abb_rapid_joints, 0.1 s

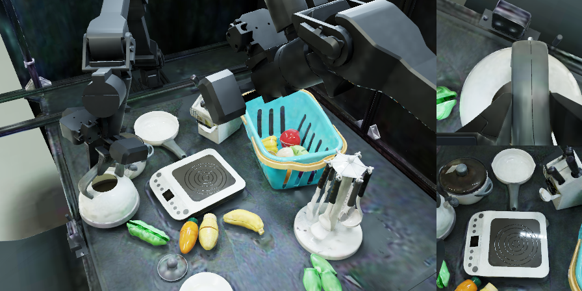R joints 1 74 85 -53 0 -1, -36 -111 340, -8 74 -67, 99 11 0, 86. L joints -19 122 112 -61 17 40, -254 48 140, -40 -14 -91, -37 93 2, 17. Camera -300 -525 672, 35 65 -67, 88 -48 0
T_ROB_R: MoveAbsJ [0.7,74.0,84.8,-52.7,-0.3,-0.7], vmax, fine, tool0;
T_ROB_R: g_MoveTo 86.0;
T_ROB_L: MoveAbsJ [-19.5,122.0,111.7,-61.5,17.4,39.9], vmax, fine, tool0;
T_ROB_L: g_MoveTo 17.2;

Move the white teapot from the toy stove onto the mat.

T_ROB_L: MoveAbsJ [-19.5,121.8,110.3,-60.2,17.4,39.9], vmax, fine, tool0;
T_ROB_L: g_MoveTo 0.5;
